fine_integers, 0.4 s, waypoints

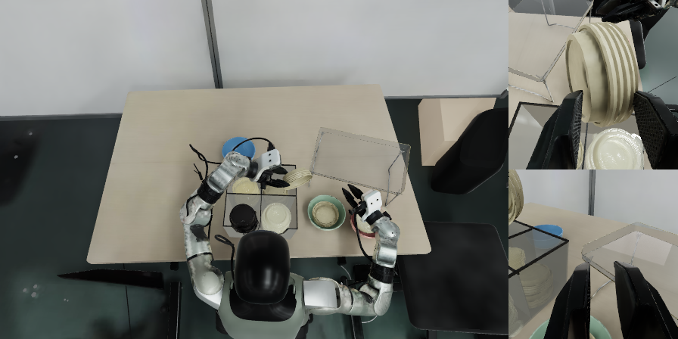R 319 -249 217, 83 55 -9, 55 -83 4, 18. L 315 -57 279, 5 -88 -47, -99 -9 7, 37. Camera -122 11 1078, 50 3 -86, 5 -100 -1
31860,-24940,21745,-19841,-6357,-18404,1783,31477,-5664,27860,16526,-14479,9246,3653

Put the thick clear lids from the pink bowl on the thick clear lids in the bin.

30937,-34820,16268,-23705,-6139,-15255,1824,34786,-3185,25087,17185,-19229,9656,0
